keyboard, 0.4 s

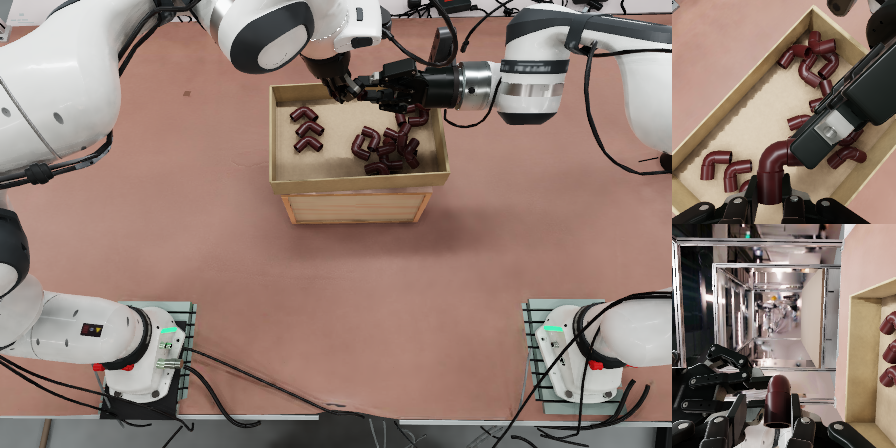R 37 642 484, -100 0 0, 0 100 0, 41. L -11 646 477, 13 98 14, 72 0 -69, 23. Camera 1047, -2 95 32, 100 2 0

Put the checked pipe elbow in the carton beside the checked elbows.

R> d1 L> a1 x22
